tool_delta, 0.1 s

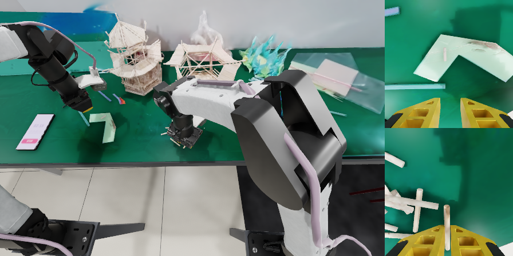R -37 508 236, 1 100 -2, 84 -2 -54, 3. L -387 429 346, -1 100 0, 65 1 -76, 17. Camera 528, -3 86 50, 100 3 0

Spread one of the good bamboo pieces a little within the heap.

R502495499504497521497 L500500500500500500501
